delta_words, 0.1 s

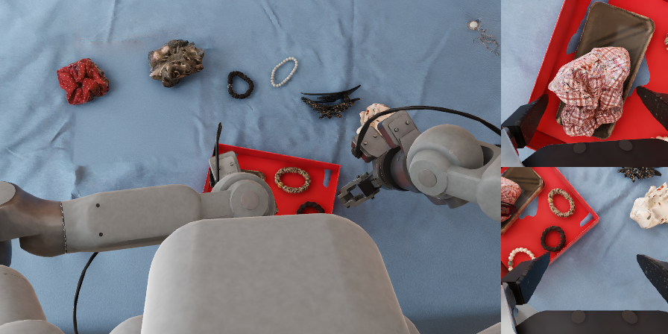R 190 1198 439, -19 95 25, 80 0 60, 100. L -32 1300 397, -6 98 19, 96 0 28, 100. Camera 1327, 0 93 36, 100 0 0

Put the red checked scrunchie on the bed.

R right 0 L right 1 away 1 tipaway 0 close 41
